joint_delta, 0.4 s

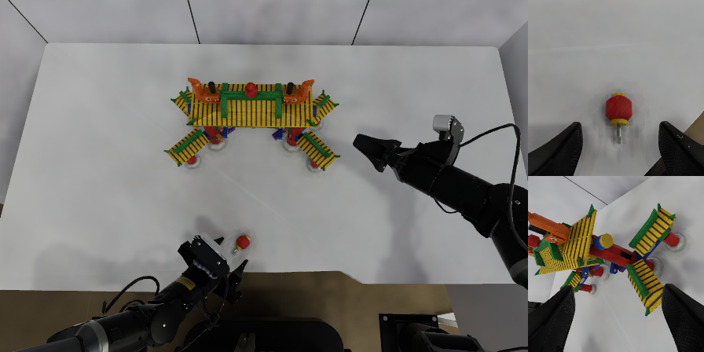R joints -5 77 -43 81 44 -50, 346 -188 199, 63 64 -43, 14 -65 -75, 68. L joints -68 79 -19 -71 -21 52, 171 68 48, 51 -47 -72, -67 -74 1, 60. Camera 121 4 750, 29 0 -96, 0 -100 0

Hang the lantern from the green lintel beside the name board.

R500500500500500500501 L512544490583490415501
